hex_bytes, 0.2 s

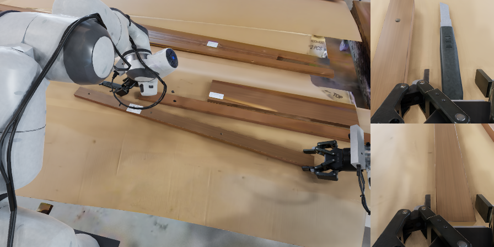R 423 751 378, -76 58 28, 34 0 94, 66. L -277 754 732, -70 67 25, 34 0 94, 67. Camera 765, 0 82 58, 100 0 0

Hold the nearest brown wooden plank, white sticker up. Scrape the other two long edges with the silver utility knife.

7F880080B7FC8027F241C8008008008008008003F2
